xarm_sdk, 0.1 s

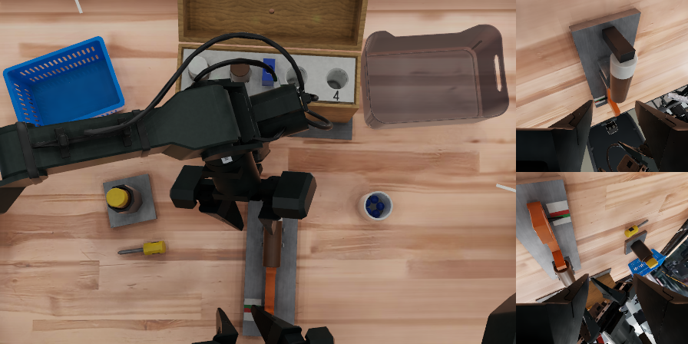R -104 28 127, 60 37 -71, -2 89 45, 44. L 9 7 85, -62 -24 -75, -10 -92 38, 43. Camera 2 1 858, 11 0 -99, 0 -100 0
right.set_servo_cartesian([-103.9, 27.6, 126.9, 147.4, 33.0, 162.3])
right.set_gripper_position(464)
left.set_servo_cartesian([9.1, 7.4, 85.4, 153.1, 33.0, -21.8])
left.set_gripper_position(455)

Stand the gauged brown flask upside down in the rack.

right.set_servo_cartesian([-103.9, 27.4, 126.6, 147.4, 33.0, 162.3])
right.set_gripper_position(470)
left.set_servo_cartesian([16.4, -3.9, 84.7, 152.7, 35.1, -21.4])
left.set_gripper_position(462)
